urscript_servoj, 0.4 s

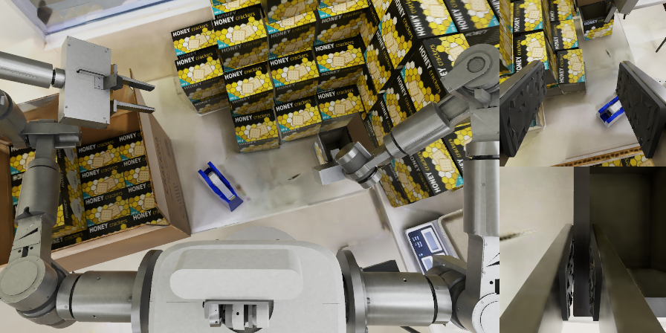R joints 15 89 -45 -119 50 52 120, 385 -244 110, 40 12 -91, 28 -96 0, 7. L joints -158 -73 106 -120 -93 112 1, 419 231 514, 12 -71 -69, -99 -7 -10, 46. Camera 52 -37 1179, 29 5 -95, 0 -100 -5
servoj([0.2606, 1.5459, -0.7858, -2.0751, 0.8784, 0.9120, 2.0914]) # right
rq_move(237) # right
servoj([-2.7531, -1.2697, 1.8541, -2.0907, -1.6281, 1.9587, 0.0100]) # left
rq_move(131) # left

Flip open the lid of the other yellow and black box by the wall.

rq_move(147) # right
rq_move(132) # left
